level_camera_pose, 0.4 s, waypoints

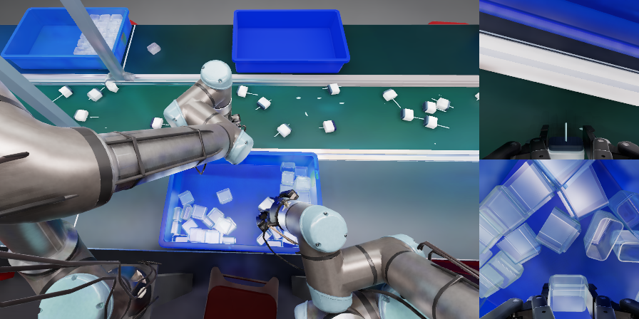R 74 718 172, -24 91 35, -73 8 -68, 44. L -80 748 446, -6 100 6, -97 -5 -22, 43. Camera 765, -1 91 41, 100 1 0
R519680293476591535427508432044 L480687361494600506403495478043

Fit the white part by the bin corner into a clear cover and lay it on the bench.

R513669305481594529450516415003 L477678364505599511418498557003
